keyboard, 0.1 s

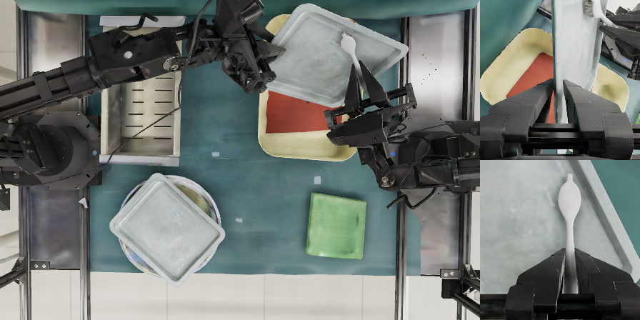R 209 583 156, -25 8 97, 83 -49 25, 7. L 61 562 186, 81 55 20, 39 -27 -88, 7. Camera 859, -1 100 -2, 100 1 0

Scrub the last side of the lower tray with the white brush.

R> a19 r8 w4 k1 x7 L> x7
